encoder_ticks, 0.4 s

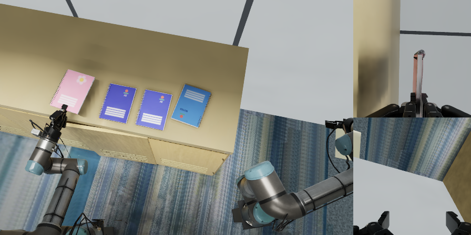R joints 15 -97 91 -92 -62 -70, 370 -861 405, 48 0 -88, 3 100 2, 88. L joints 80 -92 121 -209 -106 90, 584 428 496, 90 -45 0, 0 0 100, 10. Camera 6 -21 1753, 34 -5 -94, -14 -99 0
2219,943,3084,1000,1337,1246,88,2953,1000,3428,-333,842,3071,10

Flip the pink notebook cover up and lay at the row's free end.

2219,943,3084,1000,1337,1246,88,3105,1091,3298,-181,745,3127,0
